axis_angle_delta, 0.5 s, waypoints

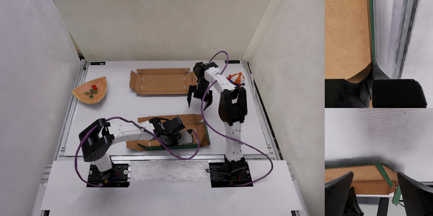R 352 -167 55, -14 9 -99, -22 -97 -6, 83. L 122 -6 32, 0 -38 -93, -100 -6 3, 2. Camera -181 18 937, 51 1 -86, 0 -100 -1

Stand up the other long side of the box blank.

right position: -0.4 -0.7 0.4; rotation: -0.84 0.54 -0.01 1.6
left position: 0.0 0.0 0.0; gripper: 0.0
